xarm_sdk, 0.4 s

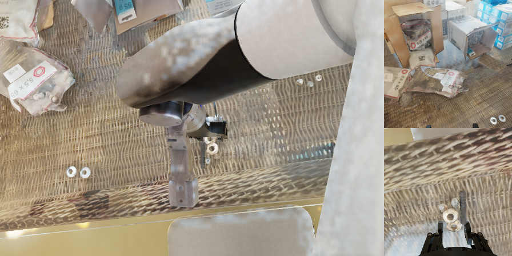R 309 -60 12, 0 0 -100, 16 99 0, 34. L 261 436 222, 75 -32 -58, -40 -92 0, 69. Camera 113 -215 711, 29 25 -92, -7 -96 -28
right.set_servo_cartesian([308.9, -60.0, 12.4, 180.0, -0.1, 171.0])
right.set_gripper_position(420)
left.set_servo_cartesian([260.7, 436.4, 222.4, 180.0, -54.3, -23.3])
left.set_gripper_position(850)

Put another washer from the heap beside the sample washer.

right.set_servo_cartesian([309.6, -60.2, 10.9, 179.7, -0.1, 171.1])
right.set_gripper_position(261)
